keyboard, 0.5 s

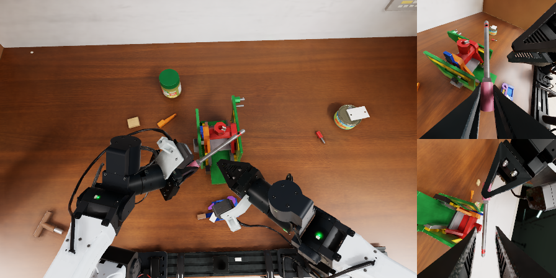R 34 585 157, -69 33 65, -35 -93 10, 31. L -45 613 164, 76 54 36, 52 -17 -84, 18. Camera 785, -1 93 36, 100 1 0

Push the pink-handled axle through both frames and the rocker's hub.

R> d5 r2 s4 k1 L> x18
